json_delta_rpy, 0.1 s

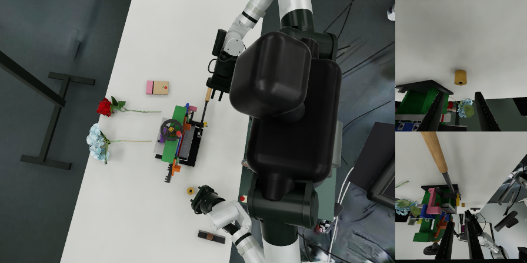R 202 -170 189, 8 68 -72, -100 9 -3, 21. L 194 251 80, 47 -17 -87, 33 94 0, 53. Camera 198 234 1250, 5 -22 -97, -98 -22 0

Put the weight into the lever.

{"left": {"position": {"x": 0.2, "y": 0.0, "z": 0.6}}}
